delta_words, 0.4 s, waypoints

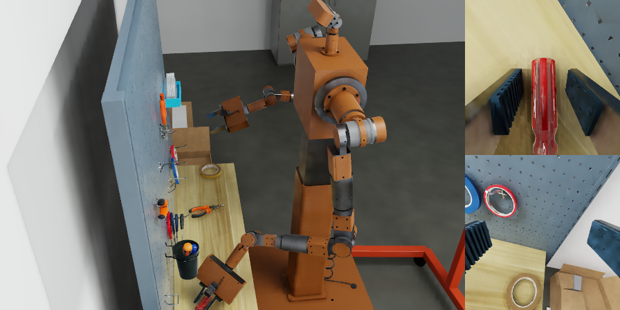R -95 1165 1957, -93 35 -10, -20 -27 94, 88. L -104 1428 1167, -54 80 -27, -77 -35 53, 39. Camera 1452, 0 56 83, 100 0 0

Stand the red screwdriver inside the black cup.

R right 0 tipaway 0 L right 5 up 6 near 1 ccw 1 close 1
